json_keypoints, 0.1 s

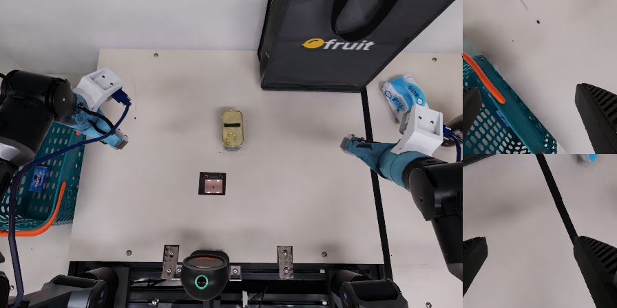R 282 -311 313, 44 -15 -89, -36 -93 -2, 85. L 353 287 278, 22 12 -97, -60 -76 -23, 92. Camera 126 -8 860, 26 -1 -96, 1 -100 1
{"right": {"points": [229.6, -293.1, 419.3, 300.9, -261.9, 313.8, 263.3, -360.4, 312.0]}, "left": {"points": [326.9, 272.3, 394.0, 318.9, 243.7, 264.9, 386.4, 329.4, 290.4]}}

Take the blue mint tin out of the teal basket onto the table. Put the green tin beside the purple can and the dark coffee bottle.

{"right": {"points": [247.5, -264.6, 413.2, 311.8, -229.2, 304.2, 278.8, -330.8, 304.1]}, "left": {"points": [320.3, 308.7, 390.7, 303.6, 286.8, 261.0, 381.9, 363.6, 286.9]}}
